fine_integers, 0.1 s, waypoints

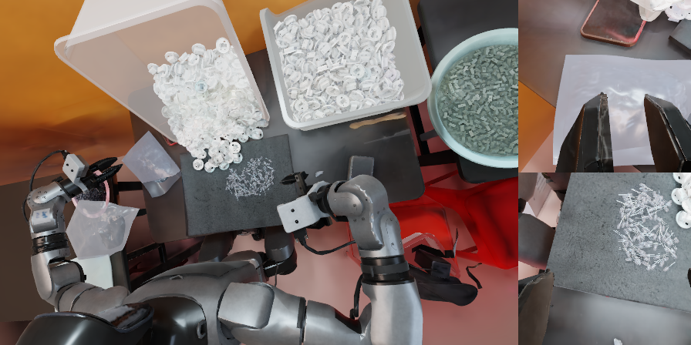R 143 -213 167, 3 68 -73, 98 14 16, 79. L 329 245 110, 44 -61 -66, -81 -59 1, 20. Camera 181 -269 696, 7 20 -98, -20 -96 -21
14331,-21270,16743,-16311,-19930,-8047,7932,32875,24491,10956,22807,-11578,10258,2019

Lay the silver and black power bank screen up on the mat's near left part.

14316,-21250,16729,-16300,-19945,-8037,7980,33203,24528,11491,22606,-11590,10408,2002
